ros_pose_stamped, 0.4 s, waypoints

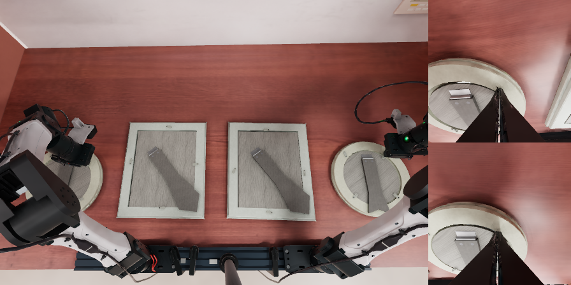R 300 -500 36, -2 1 -100, -2 -100 0, 0. L 284 448 36, -2 0 -100, -19 -98 0, 0. Camera 64 34 795, 34 1 -94, 0 -100 -2
right_pose: {position: {x: 0.3005, y: -0.5002, z: 0.0362}, orientation: {x: -1.000, y: 0.012, z: 0.009, w: 0.002}}
right_gripper: {position: 0.0000}
left_pose: {position: {x: 0.2838, y: 0.4480, z: 0.0362}, orientation: {x: 0.996, y: -0.094, z: -0.010, w: 0.001}}
left_gripper: {position: 0.0000}

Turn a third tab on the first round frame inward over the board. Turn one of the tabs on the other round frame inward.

right_pose: {position: {x: 0.3026, y: -0.4942, z: 0.0558}, orientation: {x: -0.997, y: -0.077, z: -0.015, w: -0.019}}
left_pose: {position: {x: 0.2814, y: 0.4436, z: 0.0304}, orientation: {x: 0.861, y: -0.508, z: -0.008, w: 0.009}}
